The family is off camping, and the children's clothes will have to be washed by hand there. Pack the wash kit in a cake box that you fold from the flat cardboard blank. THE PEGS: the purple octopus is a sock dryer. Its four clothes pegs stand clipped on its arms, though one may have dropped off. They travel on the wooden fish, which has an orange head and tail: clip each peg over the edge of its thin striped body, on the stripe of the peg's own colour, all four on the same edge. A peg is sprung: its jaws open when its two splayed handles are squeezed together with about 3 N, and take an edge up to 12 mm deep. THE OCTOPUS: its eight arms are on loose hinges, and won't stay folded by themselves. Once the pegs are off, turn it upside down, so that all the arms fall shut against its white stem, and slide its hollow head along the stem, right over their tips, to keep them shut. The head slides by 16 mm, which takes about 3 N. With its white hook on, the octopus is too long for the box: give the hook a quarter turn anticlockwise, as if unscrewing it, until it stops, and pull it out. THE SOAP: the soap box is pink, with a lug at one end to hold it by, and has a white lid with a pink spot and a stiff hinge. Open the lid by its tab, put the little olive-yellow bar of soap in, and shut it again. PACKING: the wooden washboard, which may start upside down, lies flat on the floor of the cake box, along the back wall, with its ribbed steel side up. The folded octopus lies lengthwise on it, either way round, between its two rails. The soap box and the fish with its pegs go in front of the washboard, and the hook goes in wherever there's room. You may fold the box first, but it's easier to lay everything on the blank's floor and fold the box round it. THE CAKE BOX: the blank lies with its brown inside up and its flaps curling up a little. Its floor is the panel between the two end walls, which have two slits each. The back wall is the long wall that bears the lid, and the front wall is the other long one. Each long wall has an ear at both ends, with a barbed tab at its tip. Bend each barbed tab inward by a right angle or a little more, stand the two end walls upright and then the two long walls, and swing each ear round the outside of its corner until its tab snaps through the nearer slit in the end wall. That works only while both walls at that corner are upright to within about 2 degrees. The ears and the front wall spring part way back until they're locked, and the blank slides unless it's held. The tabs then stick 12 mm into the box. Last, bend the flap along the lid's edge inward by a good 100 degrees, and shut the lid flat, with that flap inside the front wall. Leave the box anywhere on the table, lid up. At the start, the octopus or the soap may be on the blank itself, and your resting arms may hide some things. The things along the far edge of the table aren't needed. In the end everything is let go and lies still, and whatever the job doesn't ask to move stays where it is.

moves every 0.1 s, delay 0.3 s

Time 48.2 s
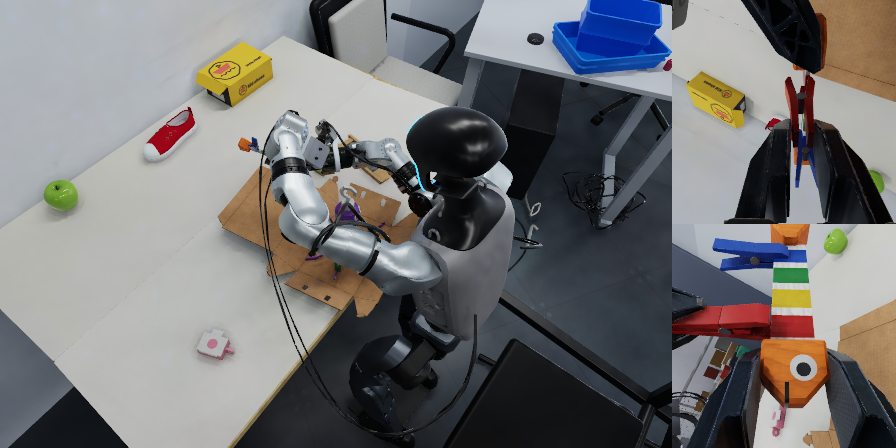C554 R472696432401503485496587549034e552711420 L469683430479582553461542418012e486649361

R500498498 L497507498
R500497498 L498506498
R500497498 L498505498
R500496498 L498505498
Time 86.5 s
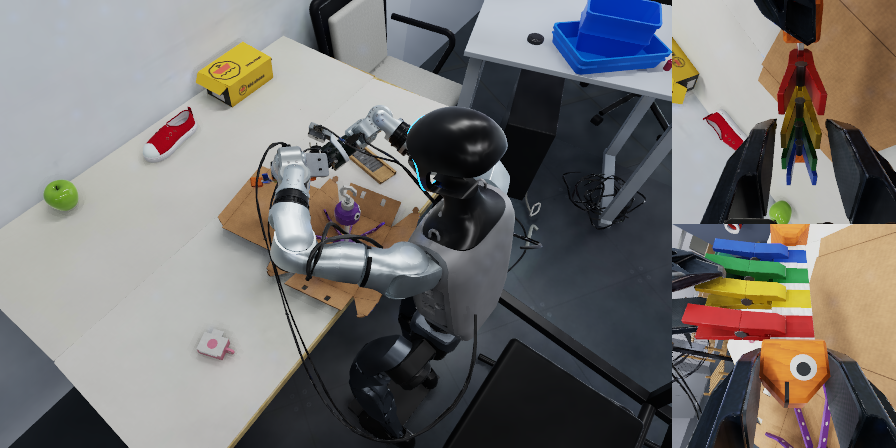C554 R480707431421533449496582557034e552695438 L470699426483583553512556418031e481659354

L503474486501499491500
R510503509506499502490 L505482493502500487500
R520506518512499503490e524496513 L504488497502499481500
R526510525516499504490e531496515 L501490498503498477500
R526509520515497504490 L500492499503497476500
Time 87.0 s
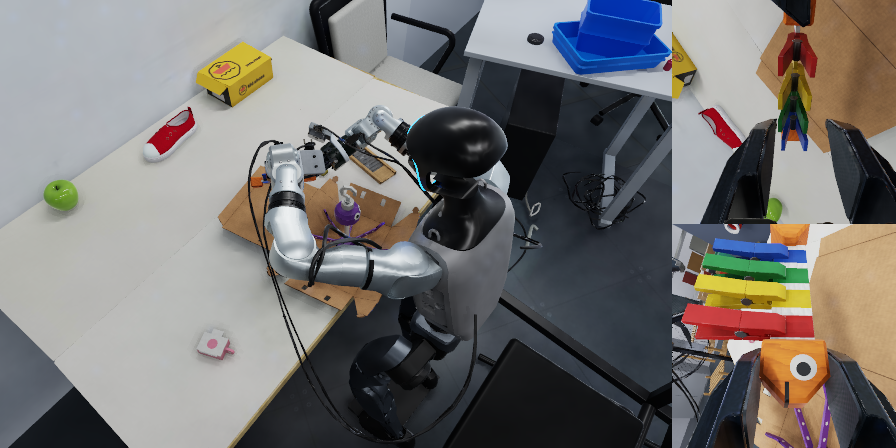C554 R480707432421532449496582558034e553695439 L469693421488584553517554418031e482658350

R525508518516496505490 L501493500503498476500
R527509522517497505490 L501492500503497476500
R529509522517498505490 L503492499504498476540
R530509523517498505490 L504492498504498476540
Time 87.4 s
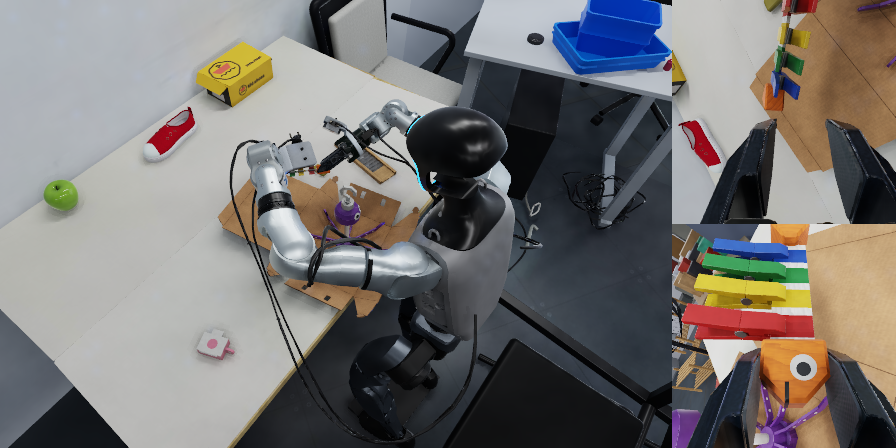C554 R489710440420538454492570571034e563693443 L469691420507584554533549419031e481659351

R530507522518498505490 L507493497504499476534
R530507523518498505490 L509494497504499475515
R530507523518498506490 L511495495505499475506
R531505525518499506490 L513496494505500476500
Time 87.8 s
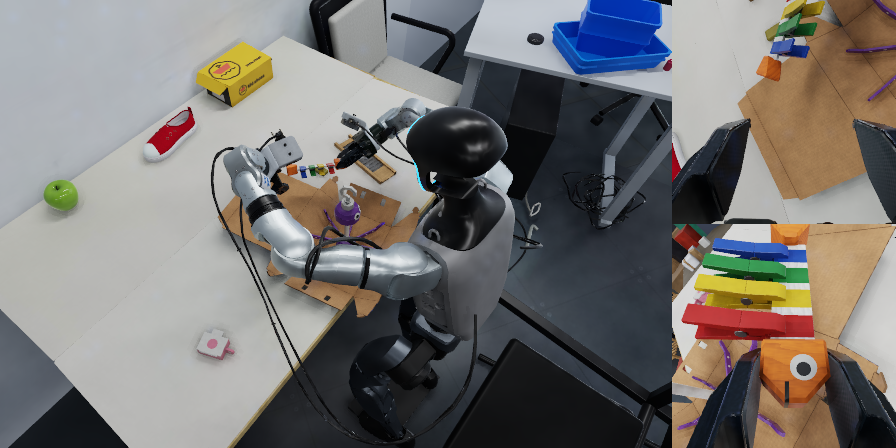C554 R500713448420543459486554583034e574692445 L469690419528578556548539422069e481662354

R531504526519499507490 L515498493506500476500
R531503526519499506490 L516499492506500476500
R531503526519499506490 L517503489507500476500
R533504528519499506490 L519505488509500477500
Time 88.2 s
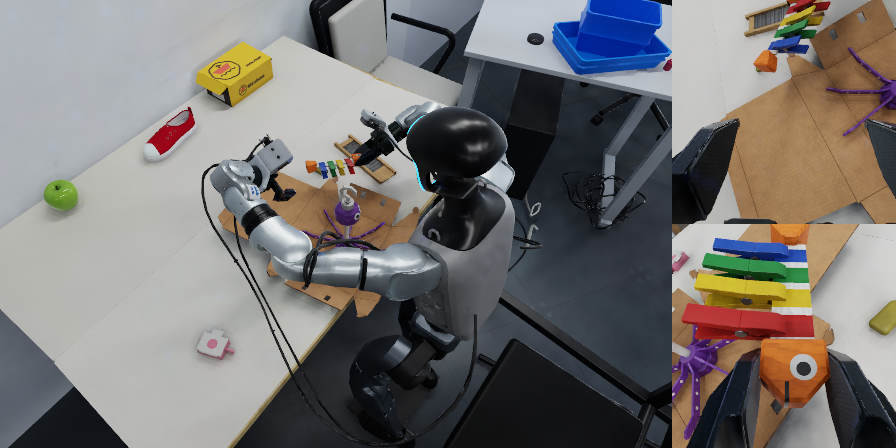C554 R512717455419547465481536591034e585691443 L473691417548565559559526424079e480667353

R534505528519499506490 L521510486510499478500
R534505529520500505490 L524512485512499479500
R523502521514501503490 L528511484512497482500
R513499513508501501490 L531508484511495485500
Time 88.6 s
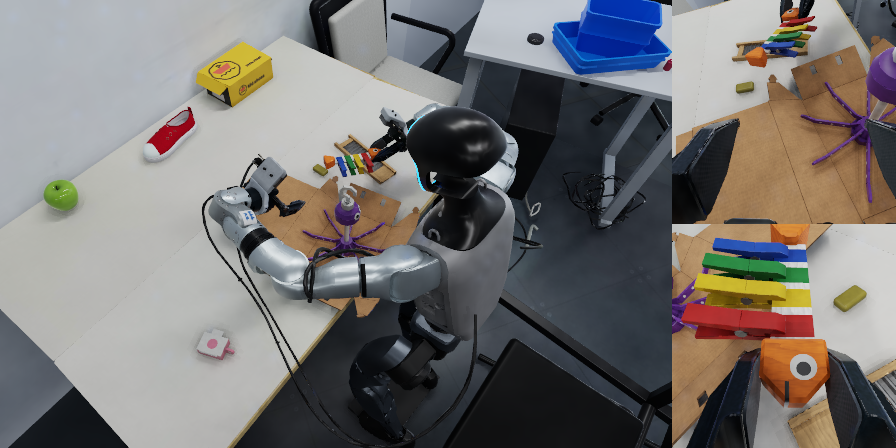C554 R523720462417547472476516596034e592691441 L477695412562546564567512427079e480673347

R506499507504501500490 L530505485510495488500
R506500506502502499490 L521499493508498492500
R505501506 L517497495507497494500
R505501506 L515499494505495495500
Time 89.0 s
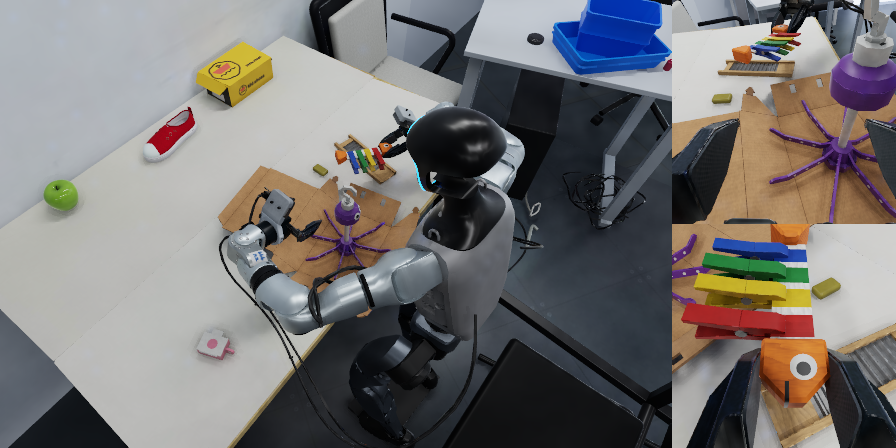C554 R528720466415547476474502597034e595691439 L486703405565527571573503432079e482680335

R504501504 L517502491504495494500
R503501502 L515500494504497495500
L512500495504498496500
L510500495503498496500
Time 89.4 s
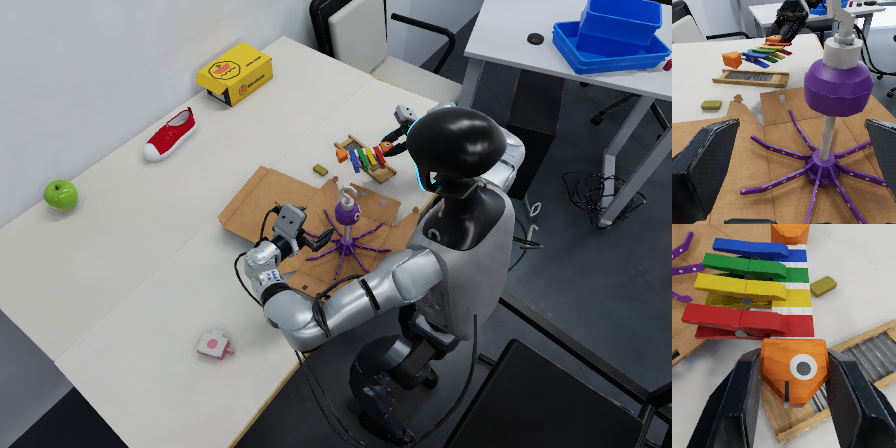C554 R529720467415548478475501597034e595691439 L492705402562519576577502436079e485681329

L509501495502498497500
L508501495501498497500
L508502495501498497500
L508502494501498497500
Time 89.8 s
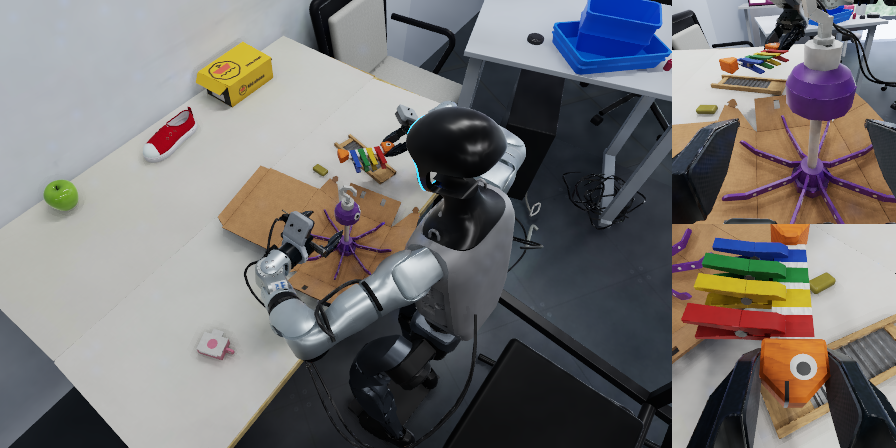C554 R530720468415548478476501597034e596690439 L495706400561514578579501439079e486681326

L507501496
L504500497
L503499498
L502500498
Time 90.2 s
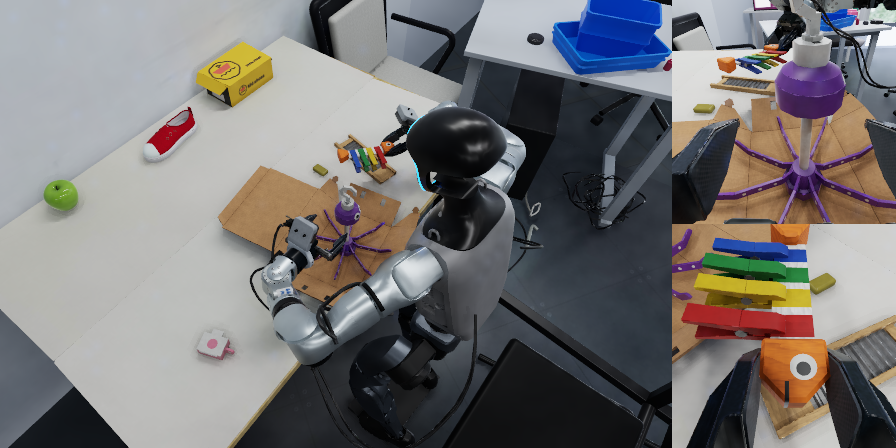C554 R530720468415548478476501597034e596690439 L497707399559512580581500441079e487682324

L502500498
L502500499
hold
hold
